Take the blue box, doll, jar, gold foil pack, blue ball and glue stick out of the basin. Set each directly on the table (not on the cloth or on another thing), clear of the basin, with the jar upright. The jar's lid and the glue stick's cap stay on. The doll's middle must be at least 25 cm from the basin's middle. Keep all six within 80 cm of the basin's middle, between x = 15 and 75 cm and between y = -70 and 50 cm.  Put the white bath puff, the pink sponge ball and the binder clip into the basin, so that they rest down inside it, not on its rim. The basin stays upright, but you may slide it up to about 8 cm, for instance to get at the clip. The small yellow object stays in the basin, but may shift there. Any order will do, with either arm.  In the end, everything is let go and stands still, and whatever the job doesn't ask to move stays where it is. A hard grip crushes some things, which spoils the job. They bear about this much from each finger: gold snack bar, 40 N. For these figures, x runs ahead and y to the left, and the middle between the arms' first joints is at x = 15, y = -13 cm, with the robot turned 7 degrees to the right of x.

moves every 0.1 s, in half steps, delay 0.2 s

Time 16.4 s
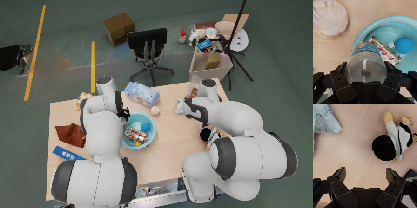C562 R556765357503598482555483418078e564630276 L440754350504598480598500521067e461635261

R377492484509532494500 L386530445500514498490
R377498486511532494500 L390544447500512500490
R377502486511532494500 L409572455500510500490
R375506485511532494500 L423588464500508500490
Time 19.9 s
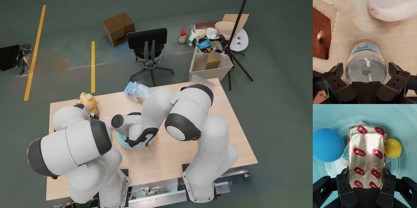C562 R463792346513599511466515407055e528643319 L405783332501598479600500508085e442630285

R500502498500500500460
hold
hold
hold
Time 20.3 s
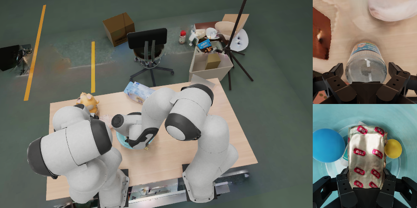C562 R463792346513598511466515407055e529643318 L405784332502598479600500508085e443630284

hold
R500480498 L499478504
R500458498498500502490 L499458508
R500416500496500501490 L519426520503508496500
R501388504496500501490 L542412528505516495500
R508374501493500503490 L583426537510530490500
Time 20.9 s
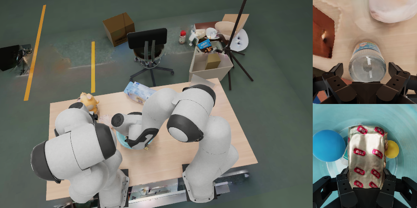C562 R463785346512599510466513407055e533639313 L405776334501598479600500505085e448631277

R516372499491500504490 L607448540513540486500
R563412510493500505490 L623472541515544484500
R600450520493500507490 L617476540517546487500
R628494525494500509490 L619486536519546487489
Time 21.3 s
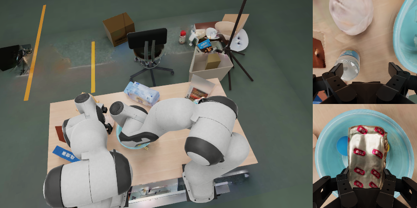C562 R467761347510599506466509407055e544632295 L424764343504599487597493477085e456634261

R621502528496500511490 L623498537519546487489
R616502523498498510490 L624506533518548489493
R618502524497498508490 L624508531518548491500
R617508528497500508490 L623506527520546493500
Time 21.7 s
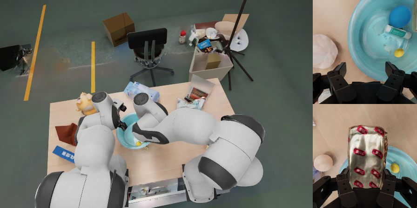C562 R494762352504600502465503406055e553630281 L449763350509600498582491443074e452634255

R615516529498500510490 L620506522520546493500
R607540526498498510490 L595506513517536495500
R602556523499498508490 L573504511513528496500
R580578521 L536502505506514499500
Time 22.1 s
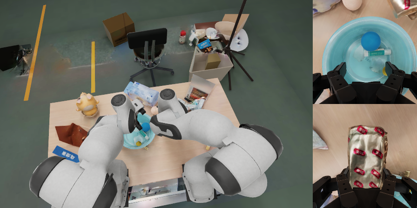C562 R519767357499600499465499406055e558630280 L473764355513599508559498419074e448632259

R565590522 L516500501
R540580515 L500498500
R524560513
R506524511
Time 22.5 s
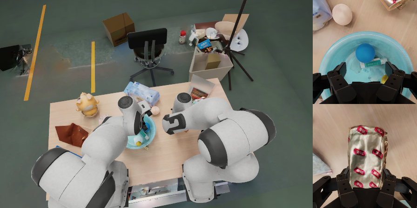C562 R533785360498600498465497406055e556630295 L477765356514599510554500416074e447632262

R499504508
R497492506
R497492504
R500494502
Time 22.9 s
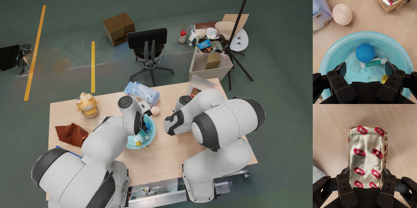C562 R534788361498600499465498406055e554631304 L477765356514599509554500416074e447632262

R499494504
R500496502
hold
hold
